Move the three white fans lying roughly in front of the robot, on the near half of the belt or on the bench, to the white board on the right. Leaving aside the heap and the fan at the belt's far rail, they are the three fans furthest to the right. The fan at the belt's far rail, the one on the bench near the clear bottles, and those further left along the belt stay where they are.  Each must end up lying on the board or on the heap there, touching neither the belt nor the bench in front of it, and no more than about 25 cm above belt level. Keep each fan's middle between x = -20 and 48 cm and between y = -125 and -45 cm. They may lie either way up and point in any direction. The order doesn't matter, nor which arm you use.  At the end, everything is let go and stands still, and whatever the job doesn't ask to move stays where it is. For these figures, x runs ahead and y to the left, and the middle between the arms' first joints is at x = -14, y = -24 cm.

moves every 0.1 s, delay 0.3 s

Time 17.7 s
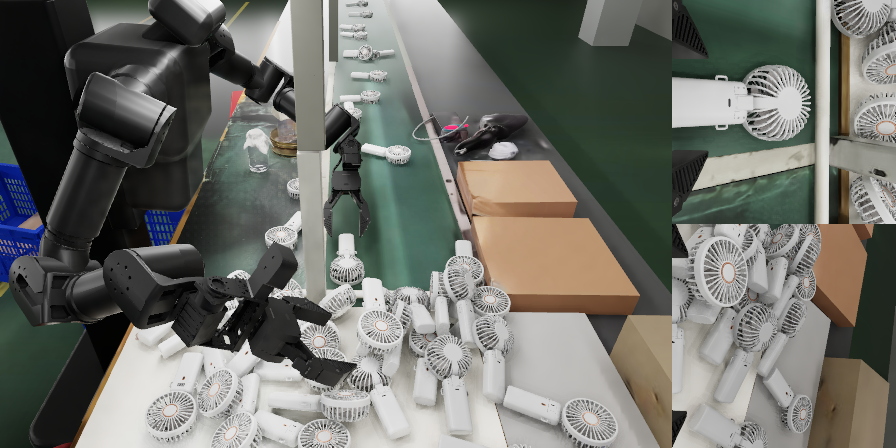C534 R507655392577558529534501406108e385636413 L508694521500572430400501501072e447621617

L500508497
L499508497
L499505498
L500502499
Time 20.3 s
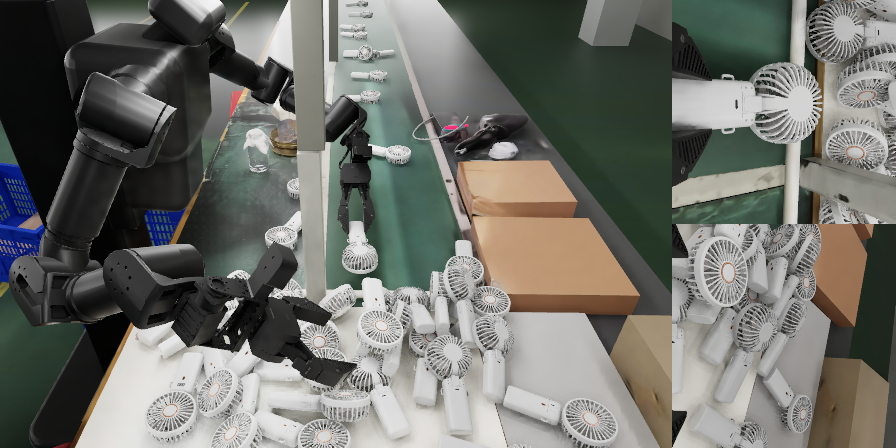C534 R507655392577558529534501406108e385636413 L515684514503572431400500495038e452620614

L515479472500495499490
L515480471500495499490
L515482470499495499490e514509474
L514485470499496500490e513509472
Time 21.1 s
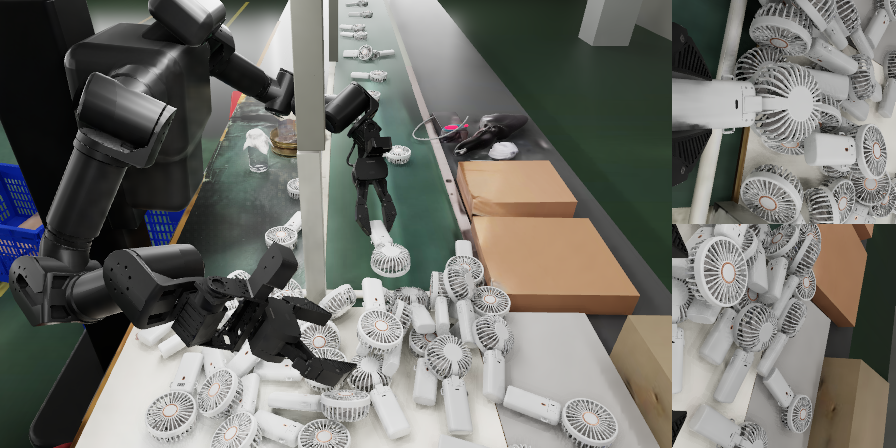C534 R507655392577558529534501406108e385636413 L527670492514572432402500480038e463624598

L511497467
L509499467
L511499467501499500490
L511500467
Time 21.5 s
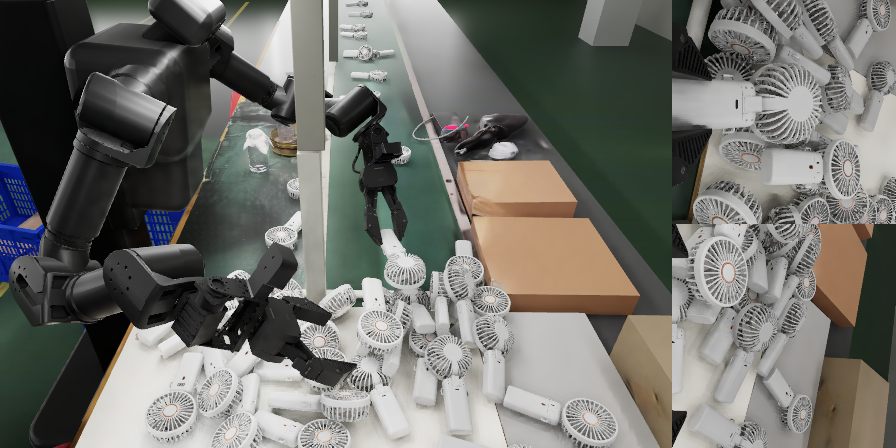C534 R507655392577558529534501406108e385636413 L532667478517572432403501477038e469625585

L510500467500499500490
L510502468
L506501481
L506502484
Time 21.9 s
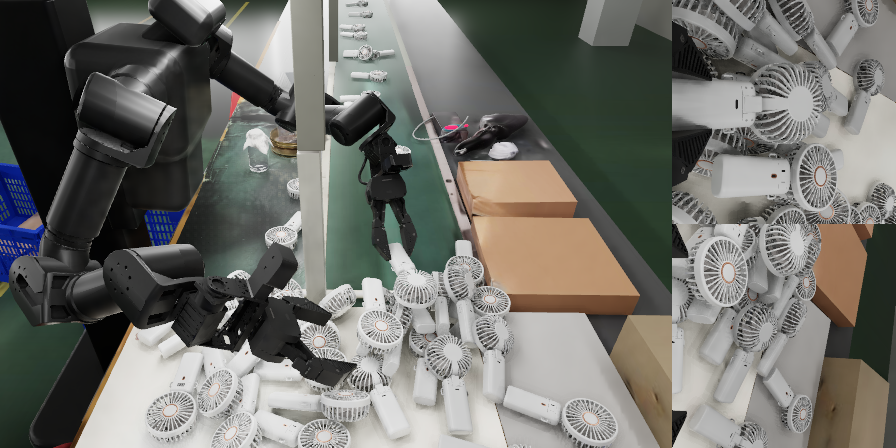C534 R507655392577558529534501406108e385636413 L535667465517572433403501476038e473624573

L508503482500498500490
L505502479
L504501489e506490492
L505504493e507489495
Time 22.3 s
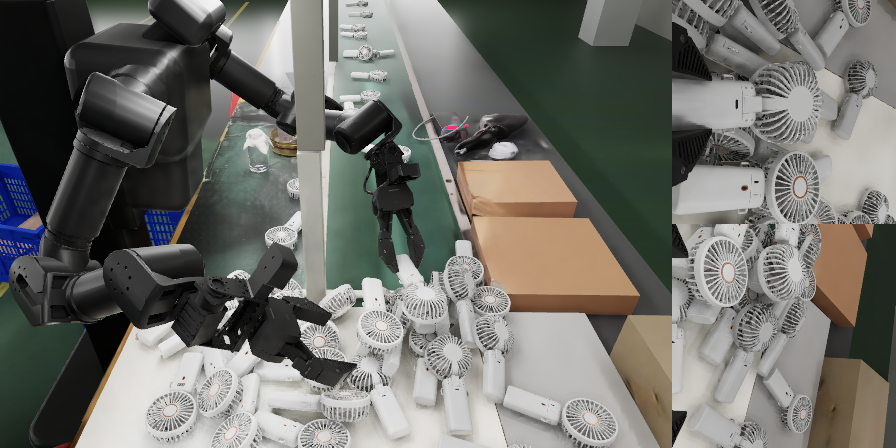C534 R507655392577558529534501406108e385636413 L539668455518572433403501475038e476622563

L506506495
L503507493
L502504493
L503503494
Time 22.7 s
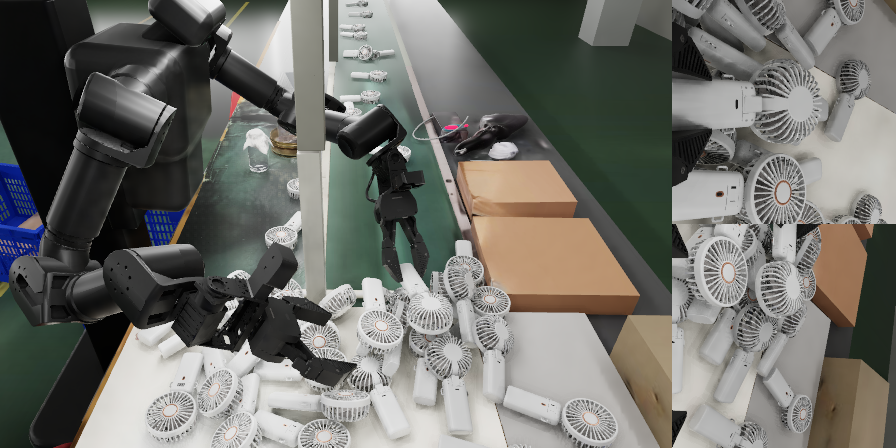C534 R507655392577558529534501406108e385636413 L540669449519571433403501474038e477619558

L502503494
L501504494e505492496
L502504495e505491497
L504502500
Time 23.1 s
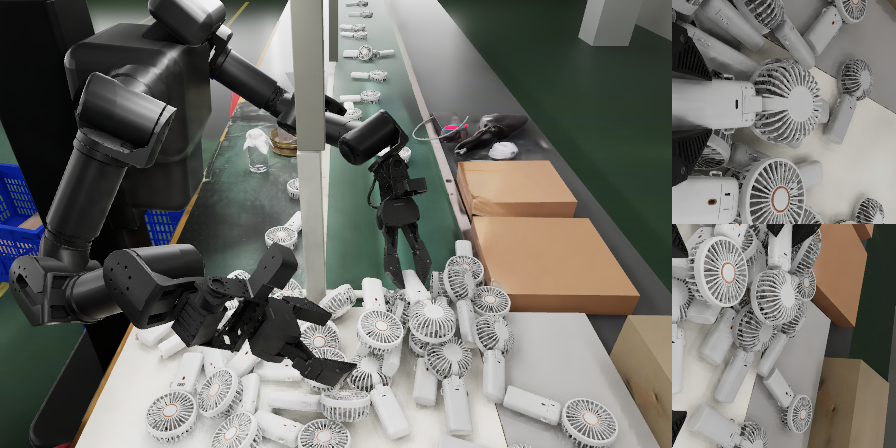C534 R507655392577558529534501406108e385636413 L541671446519572433404501474038e477618555

L502501501
hold
hold
L500502500
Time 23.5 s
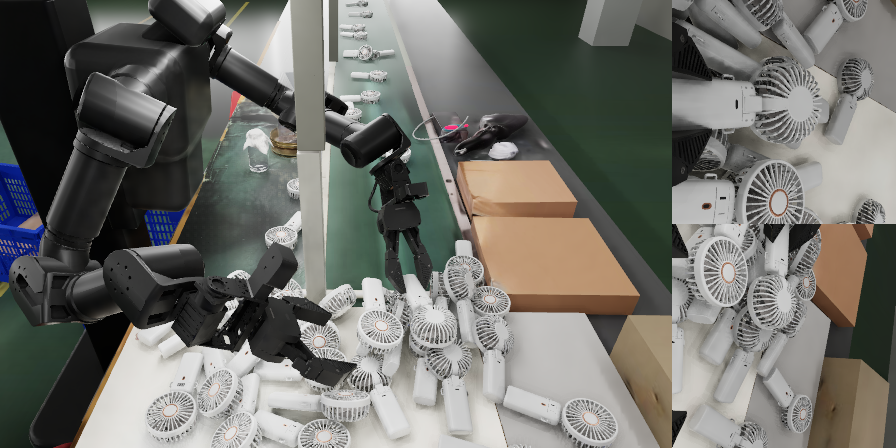C534 R507655392577558529534501406108e385636413 L541672445519572433403501474038e478616554

L500505500
L500506500
L499507500
L499507500
L499508500e503495500
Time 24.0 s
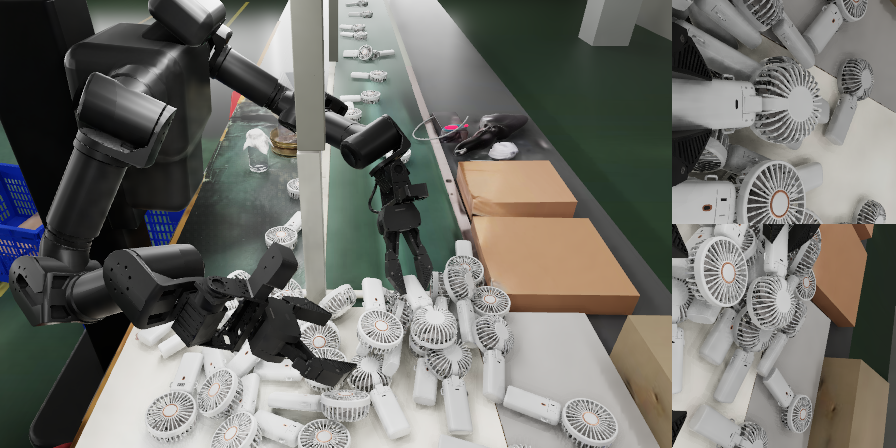C534 R507655392577558529534501406108e385636413 L542673445519571433403501474038e478616554

L500500500500500500490
L500500500500500500490
hold
L499502499
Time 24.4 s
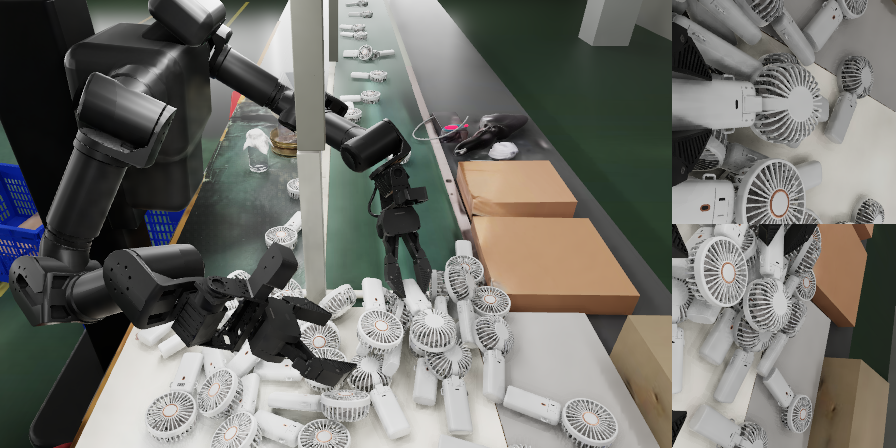C534 R507655392577558529534501406108e385636413 L541674444519571432403500474038e478616553

L499501500500500501521
L499501500500500501521
L499501501500500500519
L499501501500500500508
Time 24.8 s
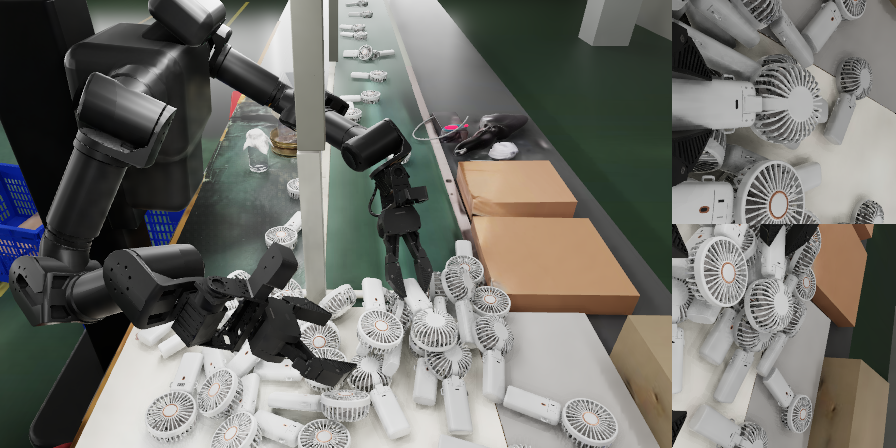C534 R507655392577558529534501406108e385636413 L542674444519571432403501474038e479615554

L500502501
L501502502
hold
hold
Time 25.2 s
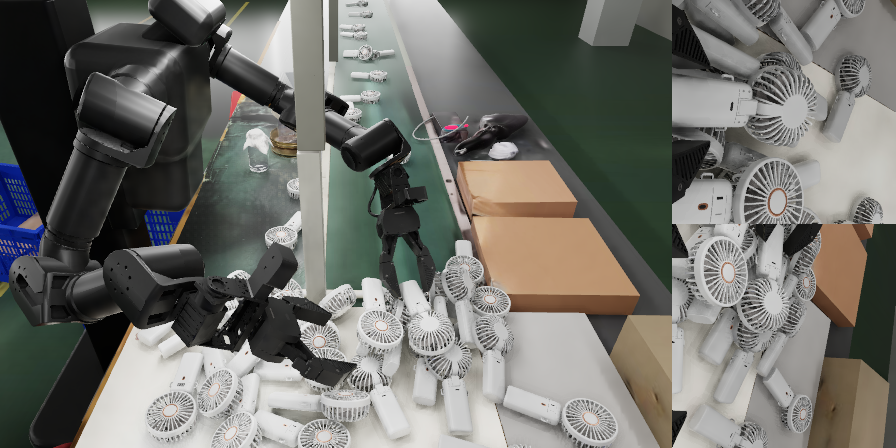C534 R507655392577558529534501406108e385636413 L541674443519570431403500474057e479615554

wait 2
L498494505
L497489511
L496483519
L494480524500501500500
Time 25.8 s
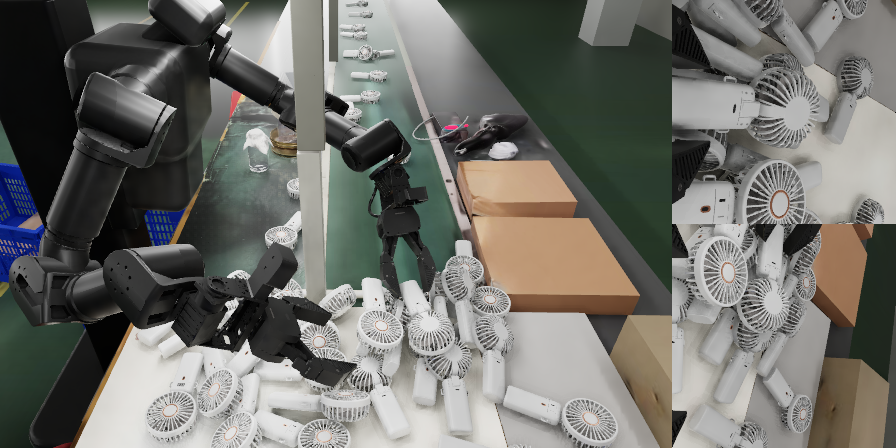C534 R507655392577558529534501406108e385636413 L541674444518571432403500474057e479616555

L493483528500503499500
L492486530500505499500
L490493532500505499500
L490498532500506499500
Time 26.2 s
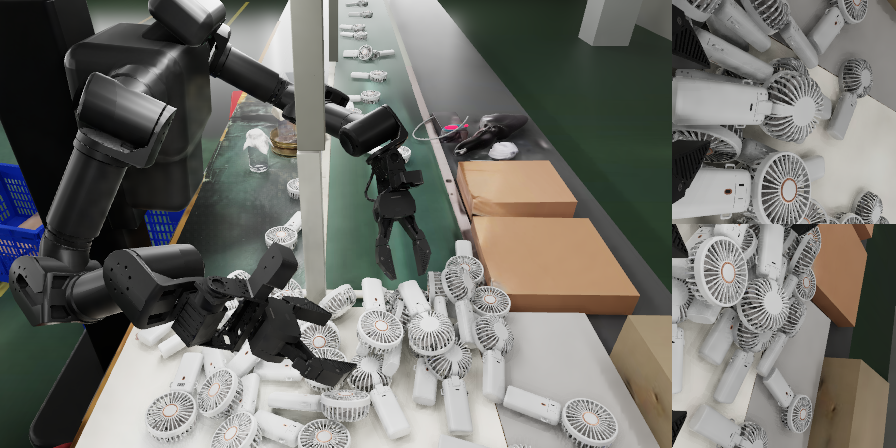C534 R507655392577558529534501406108e385636413 L539669451518571432403500474057e479616563

L485502530500506500500
L485504530501506500500
L482505529501506500500
L483506529500505500500
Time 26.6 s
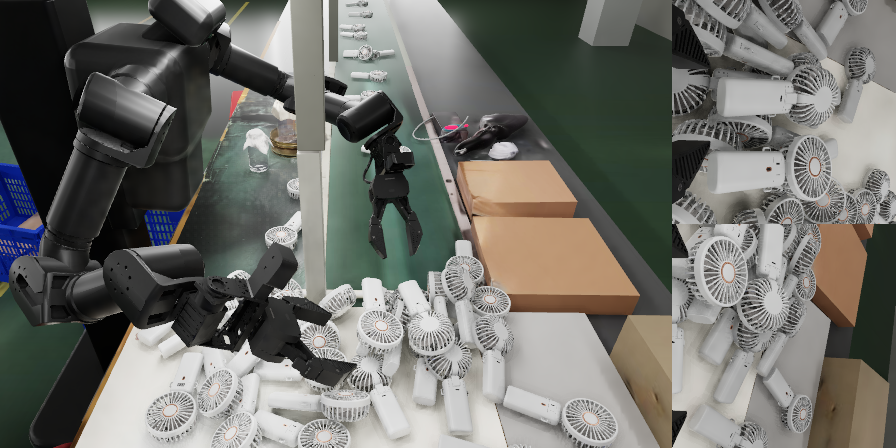C534 R507655392577558529534501406108e385636413 L535665466513570430402501483057e478615579

L481506528500505500500
L480507528501505500500
L479507527500506500500
L479507527500505500500
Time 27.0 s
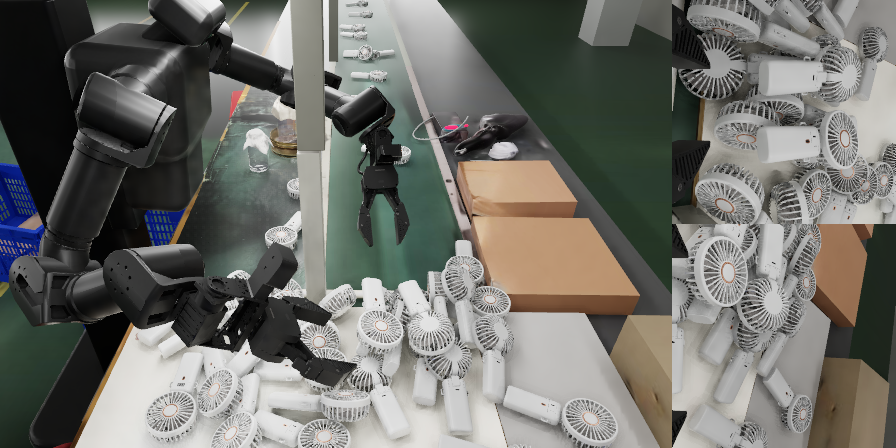C534 R507655392577558529534501406108e385636413 L528667478507571430400501490057e474614591

L479508528501505500500
L478507527500505500500
L479508527500505500500
L479508528500505501500
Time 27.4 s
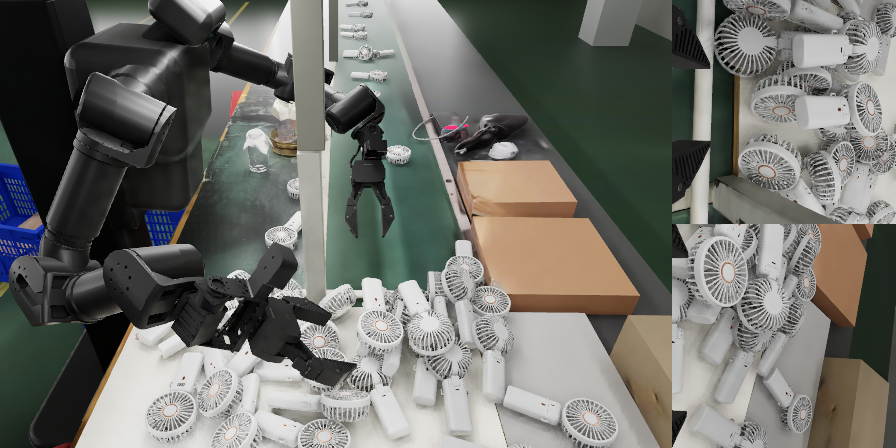C534 R507655392577558529534501406108e385636413 L520670490502571430400501498057e469613602

L479507527500505501505
L480508528501505500505
L479508527501505500506
L479507527500505500500e480498518
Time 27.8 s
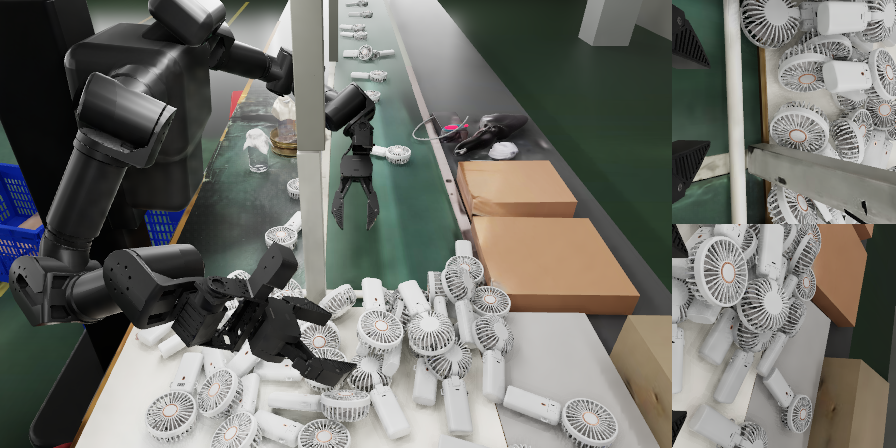C534 R507655392577558529534501406108e385636413 L512672501497571429400501505058e462611611

L479508528500505500505e479498517
L480507527500504501500
L480507527500504501505
L480507528500505500500
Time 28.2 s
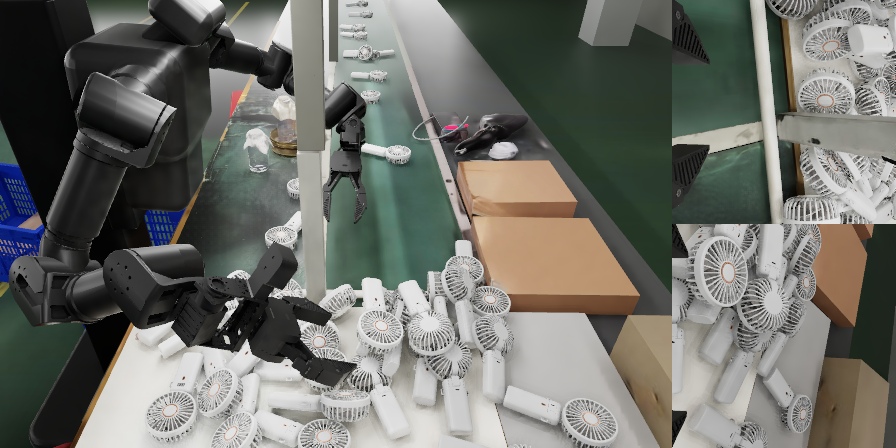C534 R507655392577558529534501406108e385636413 L503675512492571430401501513064e455609619

L479508528500505500505
L480507528501504501500
L480508528501504501500
L480507527500505500500
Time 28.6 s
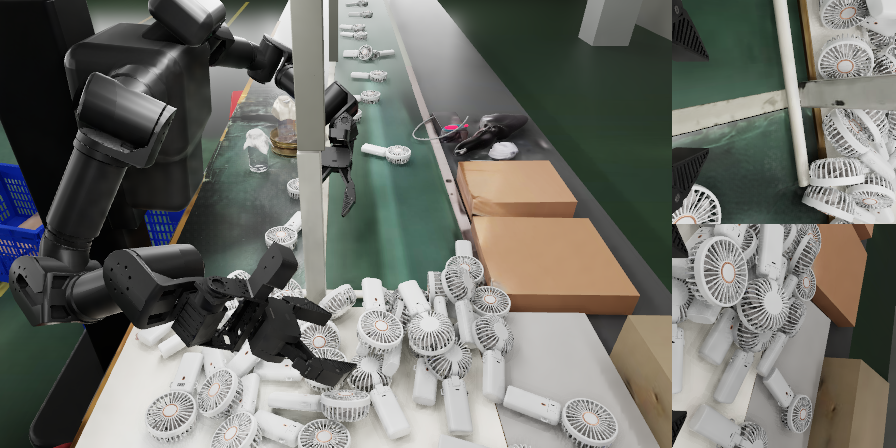C534 R507655392577558529534501406108e385636413 L496677522488571431402501519068e448607625

L480509528500505500500
L481509529501504501500
L488506518
L490505515500502500500
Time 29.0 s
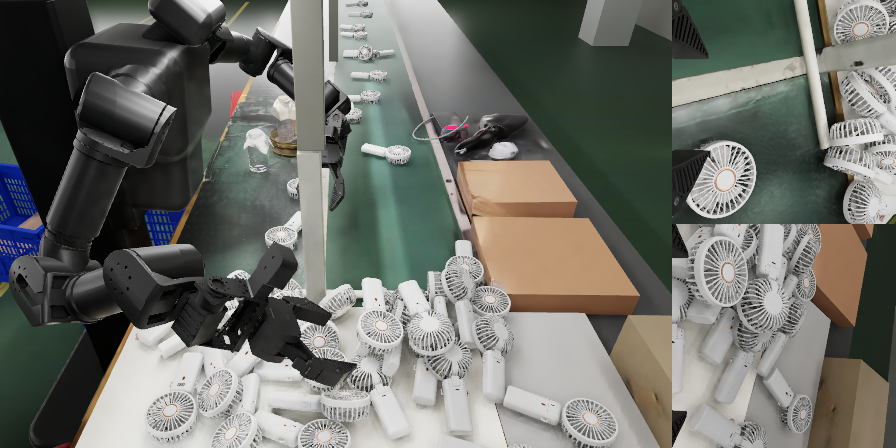C534 R507655392577558529534501406108e385636413 L488679533483571432404502526071e442603629

L488504517500503500500
L488506520501502501500
L494503510
L495503508500501500500
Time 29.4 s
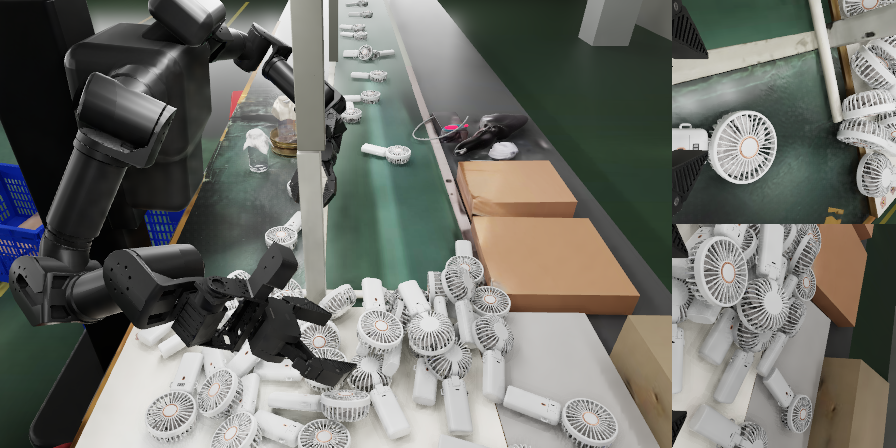C534 R507655392577558529534501406108e385636413 L481682543479571433405501532071e438600632

L494503509
L494504511501501500500
L495503508
L496502506500501501500
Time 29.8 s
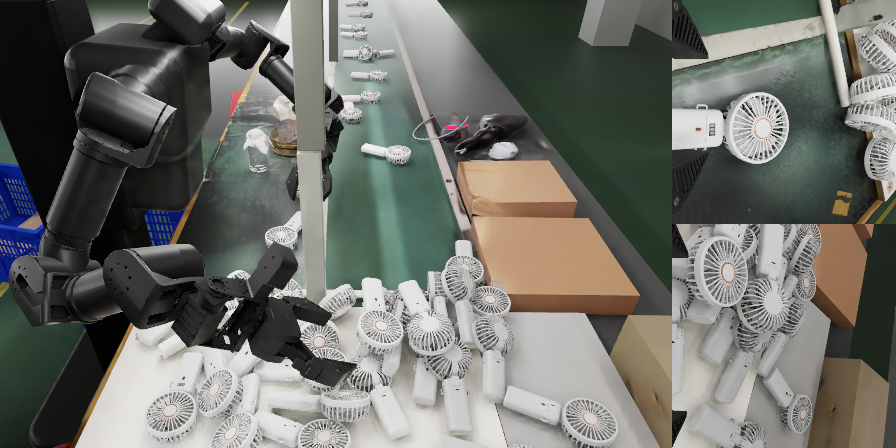C534 R507655392577558529534501406108e385636413 L478683547477571434406501534071e436599633

L495503507
L496503507500501500500
L496502506
L498502504
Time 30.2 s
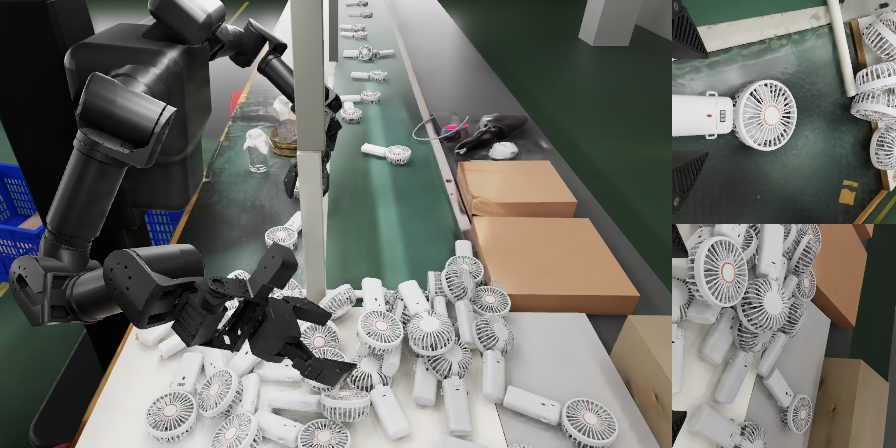C534 R507655392577558529534501406108e385636413 L476683550476572434407501536071e434598634

L499501502
hold
hold
hold
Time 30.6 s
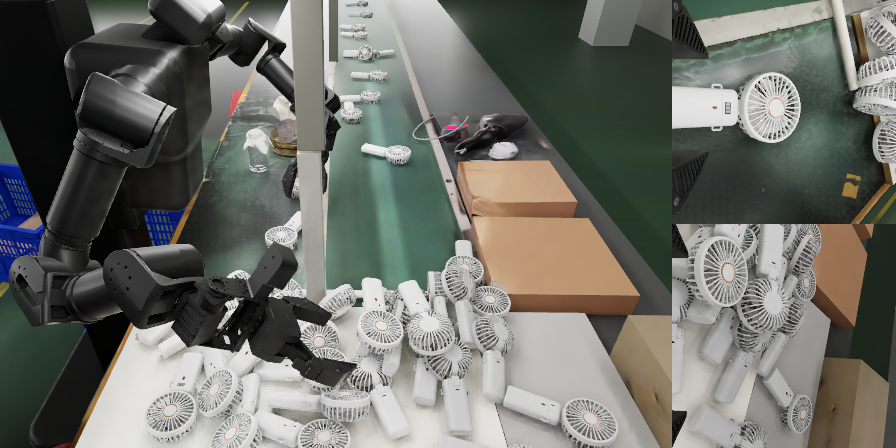C534 R507655392577558529534501406108e385636413 L475684552475572435407501537071e434598634

hold
L498510496
L495519493500501500500
L495514494
L497512495
L498515495
L496515494
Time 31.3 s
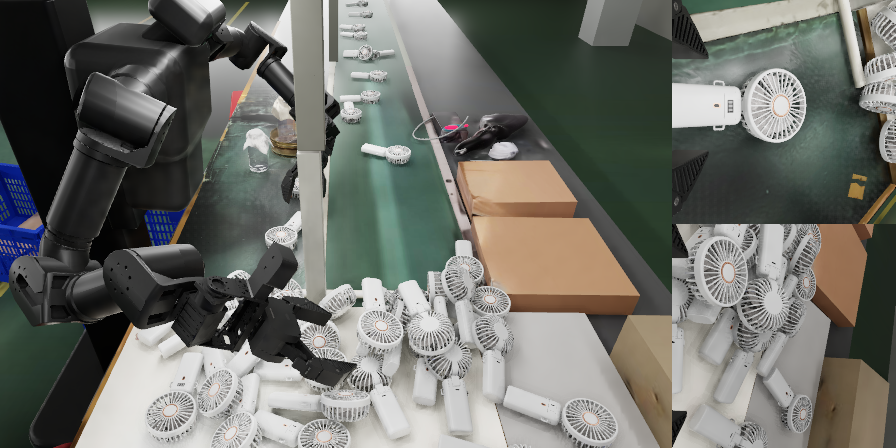C534 R507655392577558529534501406108e385636413 L474688551475572435407501537071e435599633

L498509497
L500507498
L500508498
L499508497
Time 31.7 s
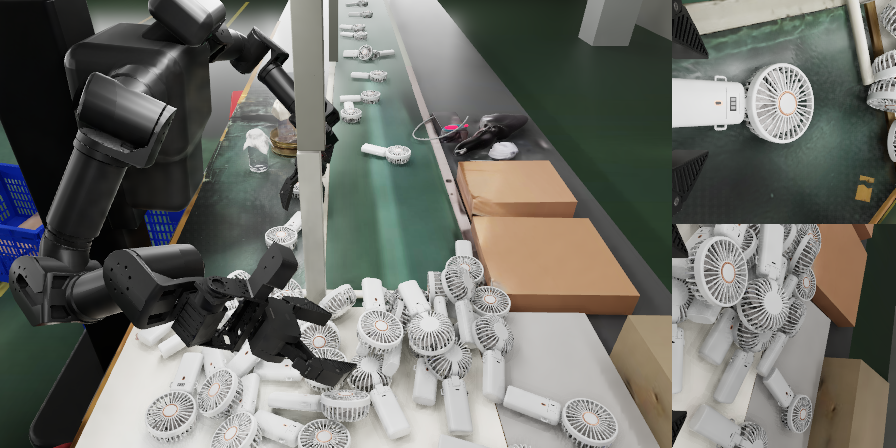C534 R507655392577558529534501406108e385636413 L473693549475572435407501537071e436603632

L499508497
L499508497
L499508498
L500505498
